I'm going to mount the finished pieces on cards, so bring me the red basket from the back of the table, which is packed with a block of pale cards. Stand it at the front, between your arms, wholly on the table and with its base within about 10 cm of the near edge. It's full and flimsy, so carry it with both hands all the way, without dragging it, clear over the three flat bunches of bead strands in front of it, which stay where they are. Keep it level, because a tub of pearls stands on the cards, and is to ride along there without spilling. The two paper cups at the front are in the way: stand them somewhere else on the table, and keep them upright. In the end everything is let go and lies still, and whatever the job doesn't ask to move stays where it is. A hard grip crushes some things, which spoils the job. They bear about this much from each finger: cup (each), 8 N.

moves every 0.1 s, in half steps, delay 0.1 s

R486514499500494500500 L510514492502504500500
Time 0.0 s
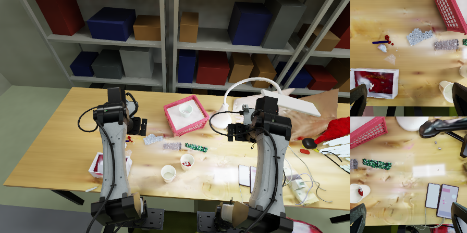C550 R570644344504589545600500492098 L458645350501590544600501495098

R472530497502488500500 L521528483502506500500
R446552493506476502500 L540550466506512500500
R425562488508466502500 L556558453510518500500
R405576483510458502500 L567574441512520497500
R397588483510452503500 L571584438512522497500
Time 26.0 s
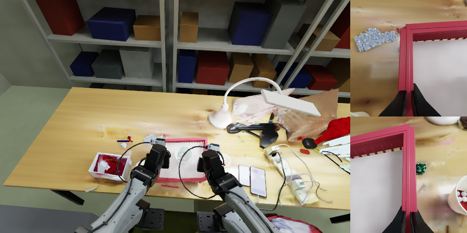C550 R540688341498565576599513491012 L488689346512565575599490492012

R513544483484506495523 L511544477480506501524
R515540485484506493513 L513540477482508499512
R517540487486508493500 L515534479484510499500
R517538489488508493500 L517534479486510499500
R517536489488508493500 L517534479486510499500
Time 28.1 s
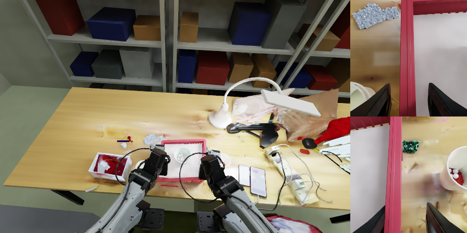C550 R543691330503575566599506488047 L486691334513576564599492490047

R512360495516500507515 L478364497516496493515
R514380501512500507515 L478380505514496495514
R512398503512498505508 L482402507510500498508
R502434504508492504500 L492436506508502498500
R494458504506490504500 L498460508506504500500
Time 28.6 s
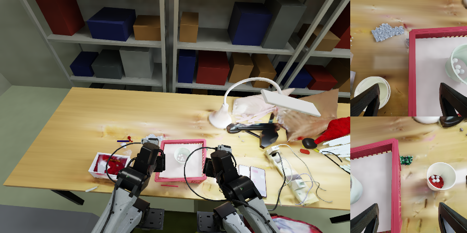C550 R547672328504571570598509485069 L482672333513572568599490492069

R490472504504490502500 L500478506
R490474504504492502500 L498478506
R490472504506494502500 L498476506506500500500
R490474504506494502500 L498476506506500500500
R492480504504494502500 L498480506
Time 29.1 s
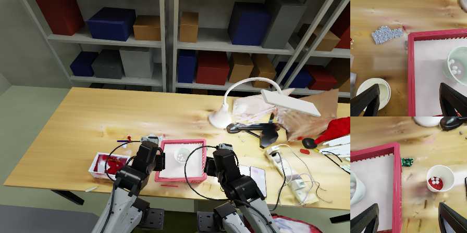C550 R547669328503570571599510486069 L483669333514571569599489491069

R496488502 L498490504
R496494500 L498496502
hold
hold
hold
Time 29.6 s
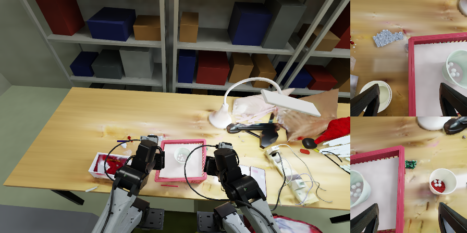C550 R546668328500570572599511490069 L482668333514570570599490491069

hold
hold
hold
hold
hold
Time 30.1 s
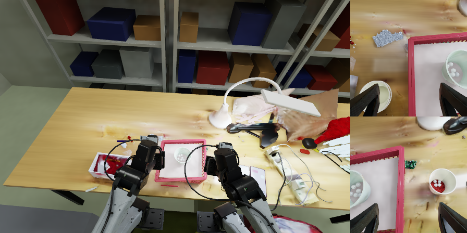C550 R546668328500570572599511489069 L482668333514570570599490491069

hold
hold
hold
hold
hold
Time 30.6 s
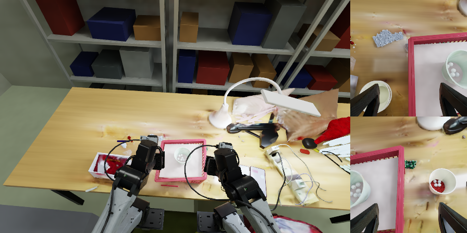C550 R546668328500570572599511489069 L482668334514570570599490491069

hold
